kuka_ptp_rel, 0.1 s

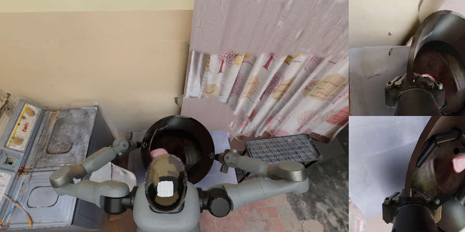R joints -119 -20 38 119 -51 5 -11, 390 -280 220, 42 34 -84, 8 91 41, 13. L joints 36 -22 28 -108 -105 32 -18, 470 165 220, 42 -48 -77, -24 -88 41, 15. Camera -176 -17 1560, 56 0 -83, 2 -100 2

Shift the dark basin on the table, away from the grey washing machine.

R: PTP_REL {A1 0.45, A2 0.50, A3 -0.72, A4 -0.46, A5 -0.23, A6 0.64, A7 0.38}
R: GRIP(0.0)
L: PTP_REL {A1 -2.06, A2 -0.40, A3 2.61, A4 0.34, A5 -0.51, A6 -0.50, A7 -0.20}
L: GRIP(0.0)
